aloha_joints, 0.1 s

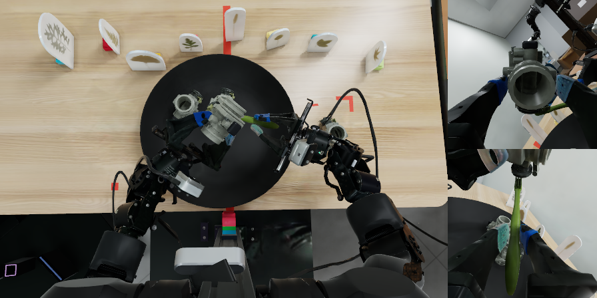R joints 11 29 -32 52 -23 19 70, 281 -61 169, 38 92 8, 81 -37 46, 13. L joints 6 -15 20 76 30 6 -65, 262 10 253, 49 -75 44, -38 -64 -66, 59. Camera 146 1 850, 12 1 -99, -2 -100 -1
[0.097, -0.263, 0.343, 1.320, 0.520, 0.113, -1.126, 0.63, 0.198, 0.504, -0.563, 0.916, -0.396, 0.336, 1.225, 0.14]

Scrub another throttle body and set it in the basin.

[0.155, -0.256, 0.331, 1.400, 0.525, 0.135, -1.022, 0.19, 0.298, 0.417, -0.599, 0.724, -0.440, 0.289, 1.288, 0.00]
